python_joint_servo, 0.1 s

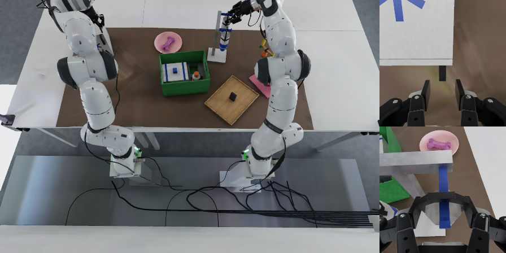R joints 15 31 -21 -73 61 102 -94, 739 -206 272, 10 74 -67, 99 -16 -3, 62. L joints -14 22 29 -80 -12 99 1, 647 563 251, -1 -2 -100, 32 -95 2, 38. Camera -310 20 1193, 36 -1 -93, 1 -100 1
right.servo_j([0.266, 0.544, -0.361, -1.267, 1.057, 1.775, -1.646])
right.gripper.move(0.062)
left.servo_j([-0.240, 0.380, 0.510, -1.389, -0.209, 1.722, 0.011])
left.gripper.move(0.038)

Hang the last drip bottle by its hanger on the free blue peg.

right.servo_j([0.262, 0.544, -0.363, -1.262, 1.055, 1.763, -1.638])
right.gripper.move(0.084)
left.servo_j([-0.244, 0.383, 0.500, -1.483, -0.212, 1.828, 0.018])
